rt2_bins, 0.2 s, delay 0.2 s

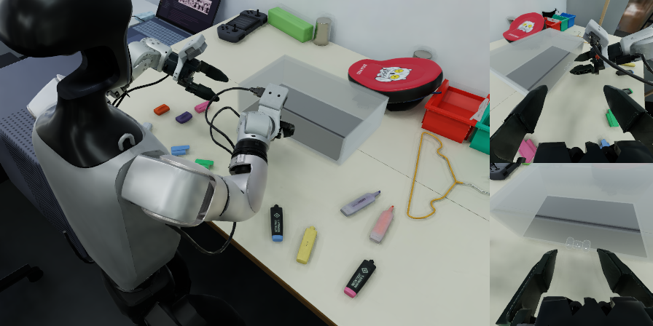R 421 10 64, 80 21 -57, 25 -97 0, 60. L 359 142 141, 46 -79 -40, -85 -53 7, 82. Camera -181 -432 667, 53 48 -70, 68 -74 0

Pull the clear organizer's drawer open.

0 132 129 125 128 128 128 71 128 128 128 128 128 128 0
